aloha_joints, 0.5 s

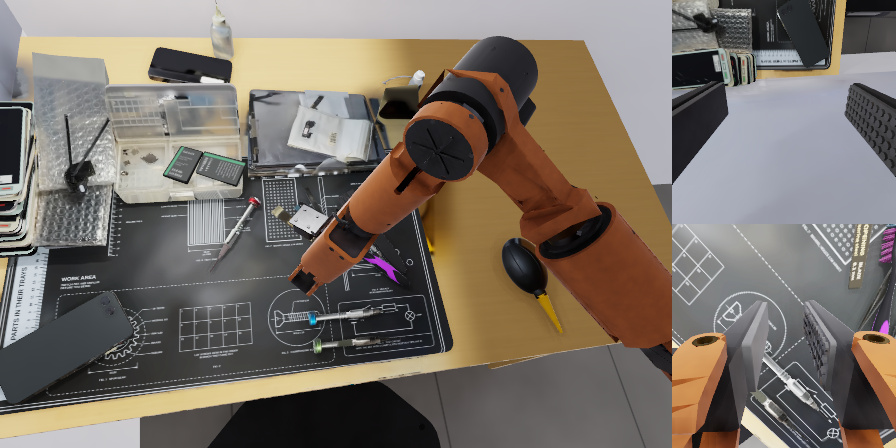R joints 133 -101 -131 -70 25 99 -2, 374 29 69, 8 18 -98, 74 -67 -6, 24. L joints -133 -102 -113 116 -134 147 142, 382 391 339, -3 -1 -100, -100 2 3, 73. Camera 200 88 608, 40 -17 -90, -13 -98 13
[-2.313, -1.772, -1.969, 2.022, -2.331, 2.567, 2.476, 1.00, 2.327, -1.764, -2.278, -1.228, 0.445, 1.721, -0.030, 0.33]

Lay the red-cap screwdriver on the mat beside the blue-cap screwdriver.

[-2.313, -1.772, -1.969, 2.022, -2.331, 2.567, 2.476, 1.00, 2.371, -1.896, -2.108, -1.006, 0.268, 1.597, 0.685, 0.35]
